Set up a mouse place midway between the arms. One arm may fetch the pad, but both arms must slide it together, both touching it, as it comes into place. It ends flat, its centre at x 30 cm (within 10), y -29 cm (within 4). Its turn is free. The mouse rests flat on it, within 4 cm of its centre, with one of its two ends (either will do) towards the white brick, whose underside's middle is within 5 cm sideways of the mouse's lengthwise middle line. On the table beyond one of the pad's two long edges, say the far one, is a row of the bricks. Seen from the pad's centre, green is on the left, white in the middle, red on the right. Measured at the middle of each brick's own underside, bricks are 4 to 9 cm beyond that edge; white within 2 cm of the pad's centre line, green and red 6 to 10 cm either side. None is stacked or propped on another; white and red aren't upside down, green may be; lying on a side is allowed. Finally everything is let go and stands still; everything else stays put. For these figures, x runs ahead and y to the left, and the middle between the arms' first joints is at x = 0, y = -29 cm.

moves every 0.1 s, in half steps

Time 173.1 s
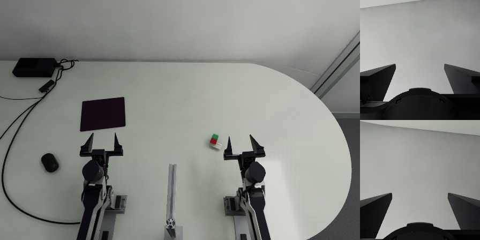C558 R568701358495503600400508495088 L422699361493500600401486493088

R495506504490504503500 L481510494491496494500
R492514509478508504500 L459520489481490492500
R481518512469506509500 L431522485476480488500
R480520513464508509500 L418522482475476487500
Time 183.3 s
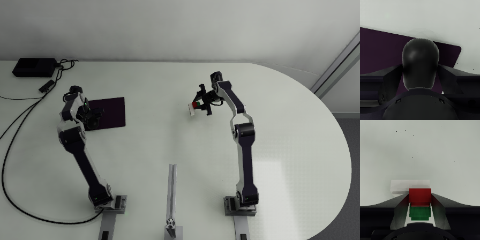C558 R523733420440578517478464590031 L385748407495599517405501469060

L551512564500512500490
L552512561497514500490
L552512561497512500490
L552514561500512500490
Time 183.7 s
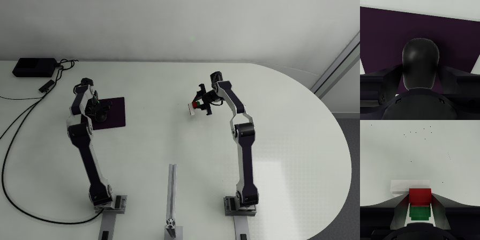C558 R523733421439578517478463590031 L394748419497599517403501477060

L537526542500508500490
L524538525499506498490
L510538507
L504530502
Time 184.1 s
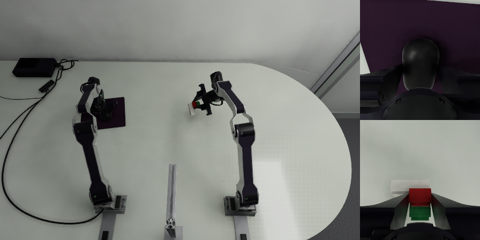C558 R523733421439578517478463590031 L398754423497599516402501480060

L503518500
L501508502
L500508500500498500528
L501506502500498500528
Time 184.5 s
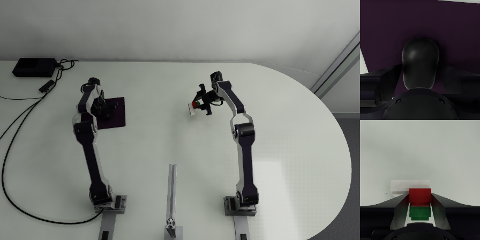C558 R523733421439578517478463590031 L398754423497599516402501480074

L503506500499500498521
L502506499
L502506499
L500506497
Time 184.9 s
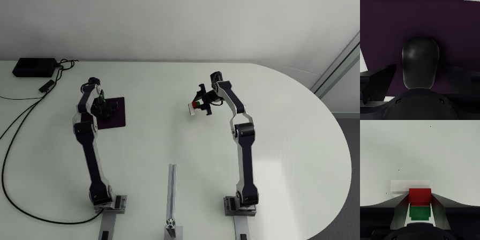C558 R523733421439578517478463590031 L398754424497599517402501480086

L500504497
hold
hold
L500478500
L500456500
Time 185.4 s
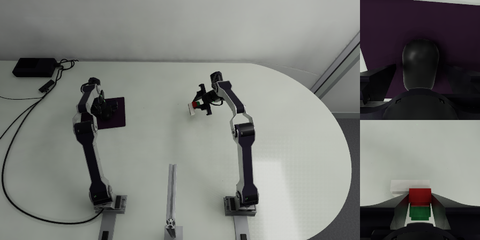C558 R523733421439578517478463590031 L398754422498599514402501480086

L501432504
L502418506506502501500
L520420507511510502500
L540430503516518501500
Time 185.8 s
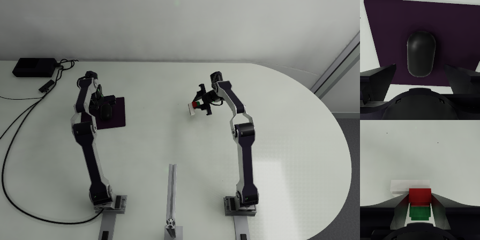C558 R523733421439578517478463590031 L400741423498598517401501483086

L563452497519526498500
L575472493519530498500
L582482488519532498500
L583486487519532498500
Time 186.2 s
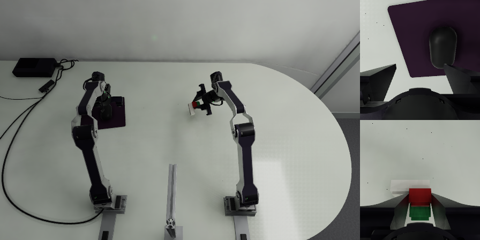C558 R523733421439578517478463590031 L413737422504596529400503503086

L580484487519532498500
L579484488519534498500
L579484488519534498500
L579486488519532498500
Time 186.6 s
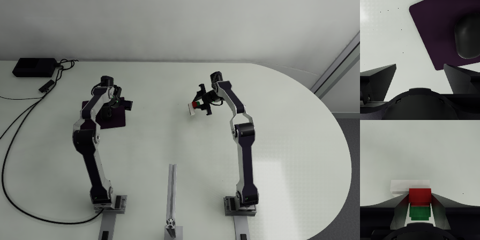C558 R523733421439578517478463590031 L428735421512591539403502525086

L580486487519532498500
L582486488519532498500
L582486488519532498500
L582488488520534497500
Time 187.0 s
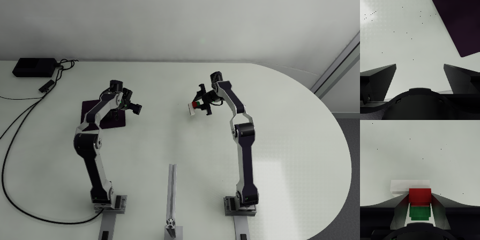C558 R523733421439578517478463590031 L443733419523586547411499545086

L580488487520534497500
L579488485519532498500
L580488487519532498500
L580488487519534498500
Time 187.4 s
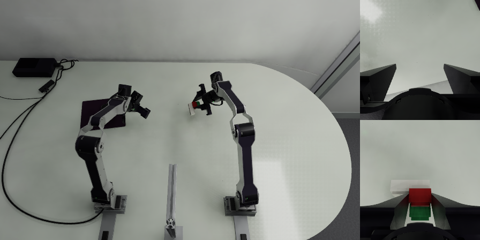C558 R523733421439578517478463590031 L457732417534579551423493563086

L580488487518534497500
L580488487518532497500
L579490488519532498500
L579490485519532498500
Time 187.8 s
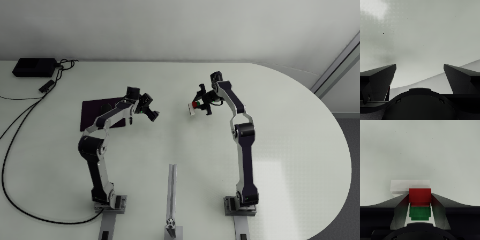C558 R523733421439578517478463590031 L472729416547572552438486577086

L579492485519532498500
L580492487519532498500
L580496487516532498500
L581496484516534498500
